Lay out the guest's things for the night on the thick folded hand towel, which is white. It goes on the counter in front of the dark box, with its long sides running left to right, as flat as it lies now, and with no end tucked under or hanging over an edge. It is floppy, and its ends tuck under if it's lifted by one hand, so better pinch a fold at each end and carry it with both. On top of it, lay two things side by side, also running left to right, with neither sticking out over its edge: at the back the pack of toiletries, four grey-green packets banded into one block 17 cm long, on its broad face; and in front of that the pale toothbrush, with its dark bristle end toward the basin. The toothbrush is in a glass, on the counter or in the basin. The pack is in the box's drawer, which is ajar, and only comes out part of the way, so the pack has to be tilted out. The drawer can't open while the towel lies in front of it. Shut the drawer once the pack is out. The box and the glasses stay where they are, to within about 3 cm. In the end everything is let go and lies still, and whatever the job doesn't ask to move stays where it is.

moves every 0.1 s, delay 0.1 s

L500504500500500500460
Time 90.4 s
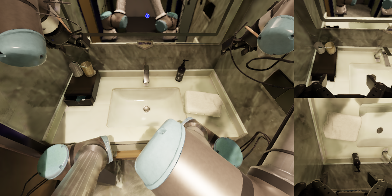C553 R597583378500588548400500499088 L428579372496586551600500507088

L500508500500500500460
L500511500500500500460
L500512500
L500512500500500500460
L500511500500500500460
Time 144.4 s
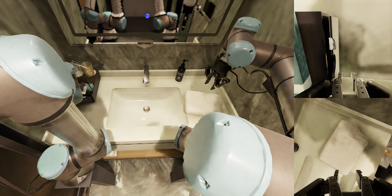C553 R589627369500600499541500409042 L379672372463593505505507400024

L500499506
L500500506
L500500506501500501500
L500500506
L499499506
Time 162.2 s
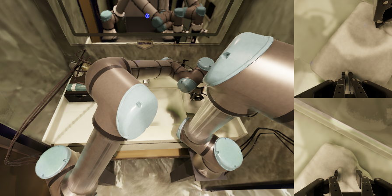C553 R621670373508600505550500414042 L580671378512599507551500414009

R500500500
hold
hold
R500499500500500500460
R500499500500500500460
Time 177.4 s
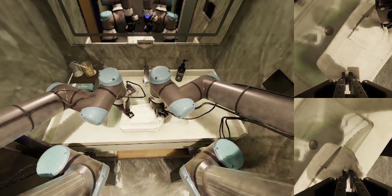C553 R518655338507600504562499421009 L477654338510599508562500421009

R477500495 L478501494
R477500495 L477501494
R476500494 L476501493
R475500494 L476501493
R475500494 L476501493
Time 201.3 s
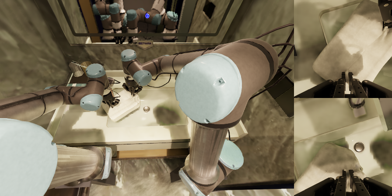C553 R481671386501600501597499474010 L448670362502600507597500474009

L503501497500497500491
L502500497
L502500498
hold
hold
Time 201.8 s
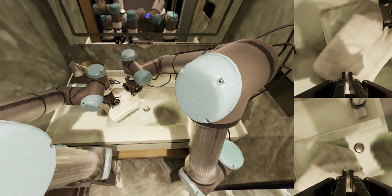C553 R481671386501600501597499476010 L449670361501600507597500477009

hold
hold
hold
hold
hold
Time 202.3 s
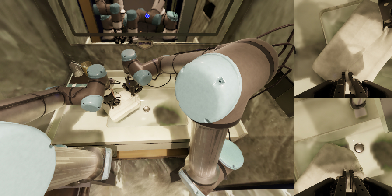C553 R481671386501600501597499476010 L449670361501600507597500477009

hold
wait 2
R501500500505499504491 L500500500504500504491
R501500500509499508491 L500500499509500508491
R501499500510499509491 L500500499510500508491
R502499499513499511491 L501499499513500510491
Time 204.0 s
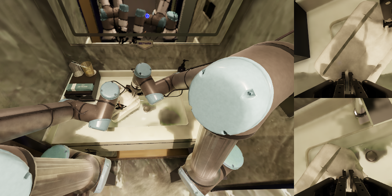C553 R481670386480594528594527480010 L450670360481593532594527480009

hold
hold
hold
hold
hold
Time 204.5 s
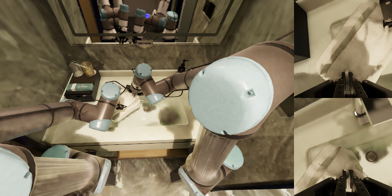C553 R482670386479594528594527480010 L450670360480592533594527481009

hold
hold
hold
hold
hold
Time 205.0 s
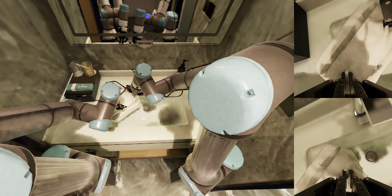C553 R482670386479594528594527480010 L450670360480592533594527481009

hold
hold
hold
hold
hold
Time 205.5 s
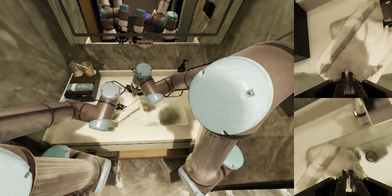C553 R482670386479594528594527480009 L450670360480592533594527480009

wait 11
R499501499497503498491 L497501502497503498491
R499502498494506495491 L494502505494506495491
R498501498493509495491 L490502509494509495491
R498501498494511496491 L488501512494512496491
R497500498496512497491 L487500513496513497491
R497499498498513498491 L488499514498513498491
R497499499499511499491 L489499513499511499491
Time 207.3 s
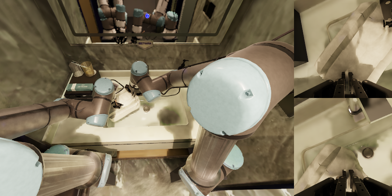C553 R481671385486596524593521470009 L447671363487595529593522470009

R497499499499511499491 L490499512499511499491
R497499499499510500491 L491499511499510499491
R497499498499509500491 L492499511499509499491
R498499498499507500491 L493499509500507500491
R498499498499507500491 L494499508499507500491
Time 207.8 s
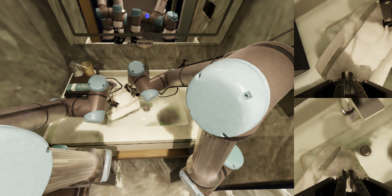C553 R481671385489596525589520459009 L444670366491595529589521460009

R497499498499506500491 L494500508499507500491
R497499498499507500491 L495500507499507499491
R498499499499506499491 L495500507499507499491
R498500499499505499491 L496500505499505499491
R498500499499505499491 L496500505498505499491
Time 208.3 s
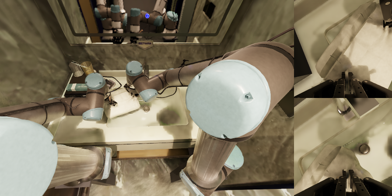C553 R480671384491597524586520453009 L442670369493595529586520453009

R498500499499504499491 L496500505498504499491
R498499499498504500491 L497500505498504499491
R498499499498504500491 L497500504498504499491
R498499499498504500491 L497500504498504499491
R498499499498504500491 L497500504498504499491
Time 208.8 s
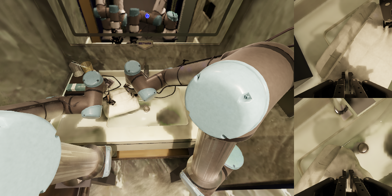C553 R480671384493597523584518449009 L441670370496596528584519449009

R498499499499504500491 L497500503499504500491
R498499499499503499491 L497500503499504500491
R499499499499503499491 L498500503499503500491
R499499499499503499491 L498500503498503499491
R499499499498503499491 L498500504498503499491
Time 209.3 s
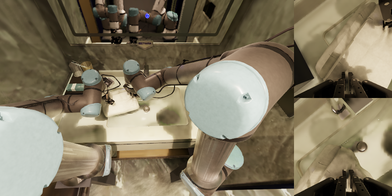C553 R480670384495597522582517445009 L441670371497596527582518446009

R499500499498503500491 L498501504498503499491
R498500499498503500491 L497501504498504499491
R498500499498503500491 L497500503498504499491
R498500499498503500491 L497500503498503499491
L498500502
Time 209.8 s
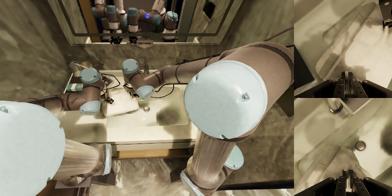C553 R479670383496598520580515442009 L440670372499597525580516442009

hold
hold
hold
hold
hold
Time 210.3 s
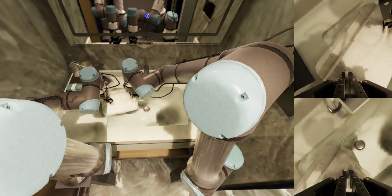C553 R479670383496598519579515440009 L440670373499597524579515441009

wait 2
R501500494500501500491 L500500495501501501491
R501500488499501499491 L500500490502502501491
R501500483498502499491 L500500486503502501491
R501499479497503499491 L500500482503503501491
R501499476496503499491 L499500481503503501491
R500499477496503499491 L499500482502503501491
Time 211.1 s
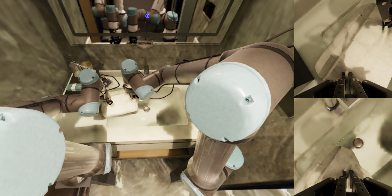C553 R479671380497598518578513439009 L439670370499597525578516440009

R498499477495503499491 L497500481502503500491
R496499477494503499491 L495500481
R494499477494503499491 L494501481501503500491
R490499478493502499491 L491501481
R488498479493502499491 L488501482
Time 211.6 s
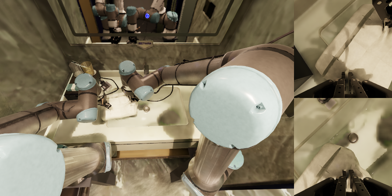C553 R478671373499599512577509436009 L438670364500596527576518438009

R486499480492502499491 L486501483500502500491
R487499483493502499491 L487501485
R486500483493502499491 L485501486500502500491
R484500484494502499491 L484501486500502500491
R482500483494502500491 L483500487500503500491
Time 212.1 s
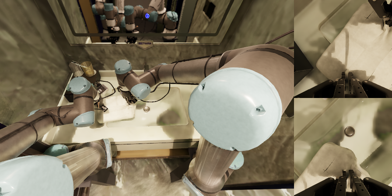C553 R475670368500600505575503434009 L434670360500596527575518436009

R483500484495502500491 L484500488
R482500485495502500491 L483501489
R481500486496502500491 L482501489499502500491
R480500487496503500491 L480501490
R479500487496502499491 L480501490499502500491
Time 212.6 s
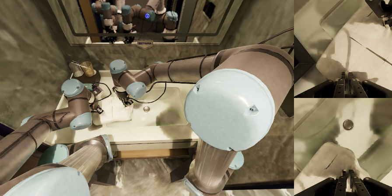C553 R469670363500600500574500433009 L429670357501596527574518435009

R479500488497502499491 L479501491
R478500489497502500491 L479501491
R479501490497502500491 L479501492499502500491
R480501491498502500491 L481501493
R481501491 L482501494
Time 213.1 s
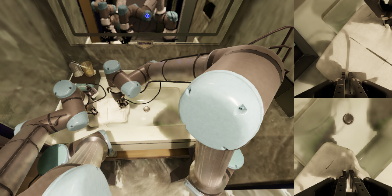C553 R463670360500600497572498431009 L422670354501596526572517433009

R483500492498502500491 L484500494
R487500494 L488500495
R489500495 L489500496500501500491
R489500495 L490501497
R489500496 L490501497
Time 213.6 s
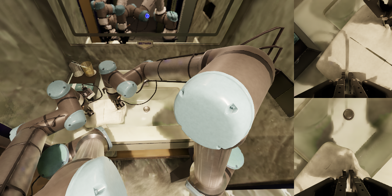C553 R458670358500600495571496430009 L418670353501597526572517432009

R489500496 L490501497499501501491
R490500496 L491501497
R491500496 L492501497
R492500497 L492501498
R492500497499501500491 L492500499
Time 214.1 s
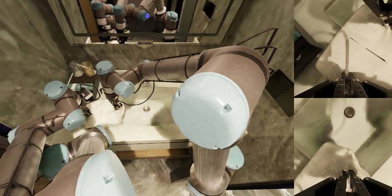C553 R455670358500600495571496430009 L415670352501597525571517432009

R493500497 L493500499
R493500497 L494500499
R494500497 L495499499
R495500498 L495499499
R495500498 L496499499
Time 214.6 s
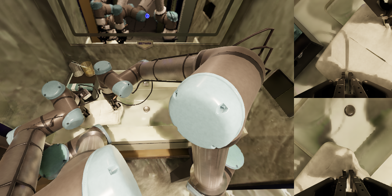C553 R453670357500600494571496429009 L413670352501597525571517431009

R495500498 L496500499
R495500498 L496500500500501500491
R496500498 L496500500
R496500498 L496500500
R496500498 L496500500
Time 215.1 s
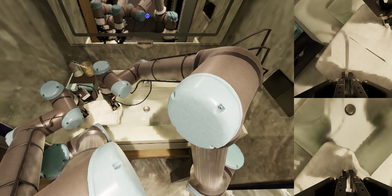C553 R452670357500600494571496429009 L411670351501597525571517431009

R496500498 L496500499
R496500498 L496500499
R496500498 L496500499
R496500498 L497499500
R497500498 L498499500
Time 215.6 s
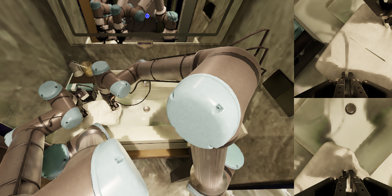C553 R451670356500600494571496429009 L410670351501597525570517431009

R498500499
R499500499
hold
hold
hold
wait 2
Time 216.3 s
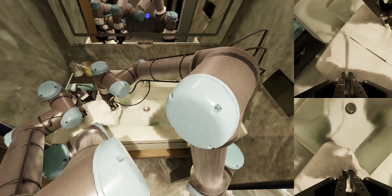C553 R450670356500600494571496429009 L410670351501597525570517431009

hold
hold
hold
hold
hold
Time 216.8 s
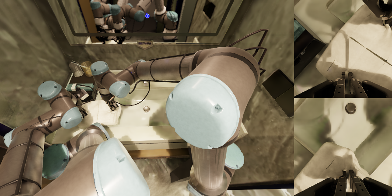C553 R450670356500600494571496429009 L410670351501597525570517431009

hold
R495500498500501500491 L494501499498501500491
R489500496500502500491 L488501498497502500491
R484500494 L482501497496502500491
R480500493501503500491 L478500496495502500491
R479501493501503500491 L476500495495502500491
R478501492502503500491 L475500495495503500491
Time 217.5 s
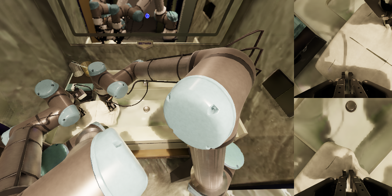C553 R447670355500600494569496428009 L406670351501598522569515429009

R483501494 L481500496496502500491
R482500494 L480500496496502500491
R481500495501502500491 L480500496496502500491
R479500495501502500491 L478500496496502500491
R478500494501503500491 L477501496496502500491
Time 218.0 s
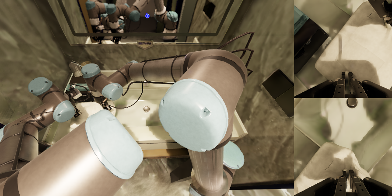C553 R441670353499600495568497426009 L400670350502598518567512427009

R478500494502503500491 L477501496496502500491
R482500495 L481501496496502500491
R483501495 L481500496496502500491
R484501496 L482500496496501500491
R484501496 L482500496497501500491
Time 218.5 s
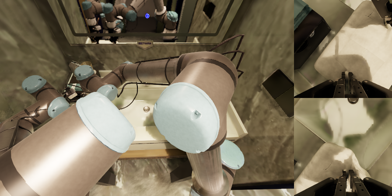C553 R435670351499600497566498425009 L394670349502599514566509425009

R485501497501502500491 L483500497497501500491
R486500497 L484501497
R487500497 L485501497
R488500498 L487501497498501500491
R490500498 L489500498
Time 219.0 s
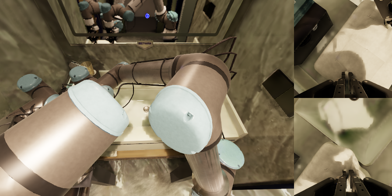C553 R430670350499600497565499424009 L389670348503599511565507424009

R491501499 L490500498
R492501499 L490500498
R493501499 L491500498498501500491
R493501499 L491500498
R494500499 L492500498
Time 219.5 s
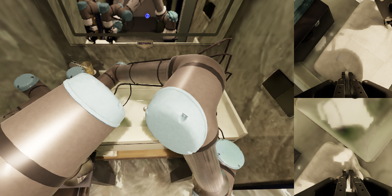C553 R427671349499600498565499424009 L386670348503599510565506424009

R494500500501501500491 L493501498
R495500500 L493501498
R496501500 L494501498
R496501500 L494500499
R496501500 L494500499
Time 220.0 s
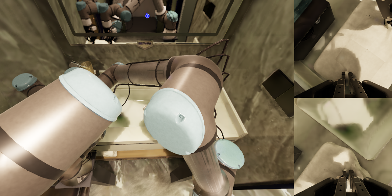C553 R425671348499600498564499423009 L384670347503600509564505423009

R496500500 L494500499
R496500500 L494500499499500501491
R496500500 L495500499
R496501500 L495500499
R497501500 L495500499
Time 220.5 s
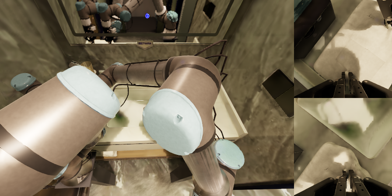C553 R424671348499600498564500423009 L383670347503600509564505423009

R497501500 L495500499
R497501500 L495500499499500500491
R497500500 L495500499
R498500501 L496500499
L497500499
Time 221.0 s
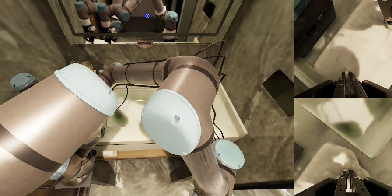C553 R423671348499600498564500423009 L382670347503600508564505423009

L498500499
hold
hold
hold
hold
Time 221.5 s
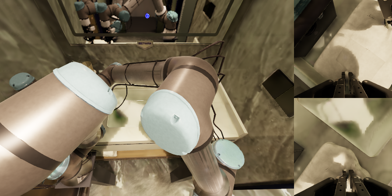C553 R423671348499600498564500423009 L381670347503600508564504423009

hold
hold
hold
hold
hold
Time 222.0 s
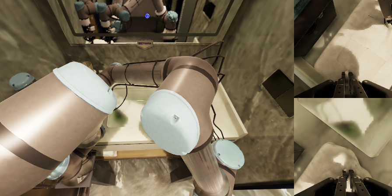C553 R423671348499600498564500423009 L381670347503600508564504423009

hold
hold
hold
hold
hold
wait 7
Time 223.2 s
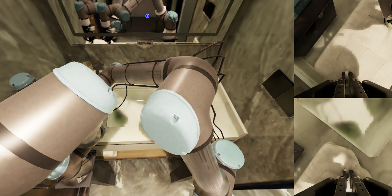C553 R423671348499600499564500423009 L381670347503600508564504423009

hold
hold
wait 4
R500500500500500500514 L500500499500500500514
R500499500500500500513 L501500499500500500513
R500499500500500500513 L500499499500500500513
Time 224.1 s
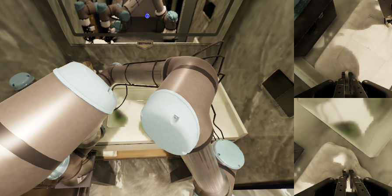C553 R423671348499600498564499423009 L381670347502600508564504423009

R500498500500500500513 L501499499499500500513
R500496500500500500511 L501497499499500500511
R499493499 L501495500
R499474500 L500475500
R499455500 L500457501
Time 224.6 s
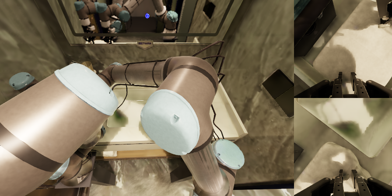C553 R423670348499600498564499423022 L381669347502600507564504423022

R499457501500501501540 L500454501500501501540
R499464502500502501540 L501457502500503501540
R499476503500503501540 L502463502499504502540
R499484503500503501540 L502469502499504502540
R498489504500504502540 L502472502499504503540
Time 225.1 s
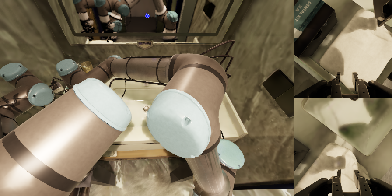C553 R423661349499600498563499422039 L382658347502600507563504422037

R498491504500504502526 L502473502499504503540
R498492504500504502511 L502474503499505503529
R498493504500503502510 L502477502499504502526
R498493504500503502506 L502477503498504502522
R498493504499503502500 L502477502498504503511
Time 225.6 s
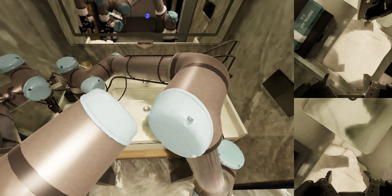C553 R423658350497600498560500420072 L382649348499600506559505419086

R498493504499503502500 L502476503498504503500
R499493504499503502500 L502476503499505503500
R499493504499503502500 L502475503499505503500
R499493504500503502500 L502475503499505503500
R499493504500503502500 L502475503499505503500
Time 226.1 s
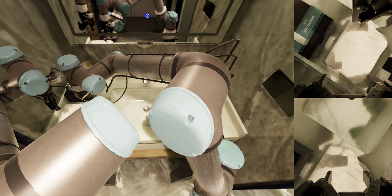C553 R423657351496600497558500418072 L383643348497600504556505417088

R499494504500503502500 L502478502499504503500
R499494504500503502500 L502478502499504503500
R499494504499503501500 L502477502498504503500
R499494504499504501500 L502476502498504503500
R499494504499504501500 L502475503498504503500
